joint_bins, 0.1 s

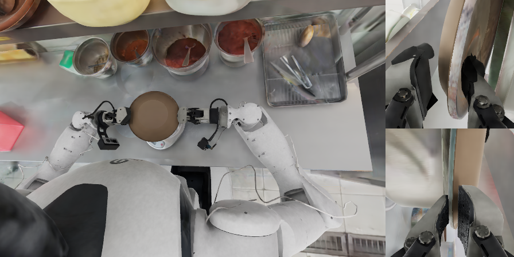R joints -83 -40 66 -109 -138 5 -59, 287 -62 140, 0 100 1, 0 -1 100, 7. L joints 87 -48 -71 -100 126 19 72, 280 102 179, -1 -96 27, 2 -27 -96, 23. Camera 147 -201 696, 17 15 -97, 2 -99 -15

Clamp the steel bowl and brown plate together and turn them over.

128 128 128 128 128 128 128 0 125 135 132 130 125 129 127 46
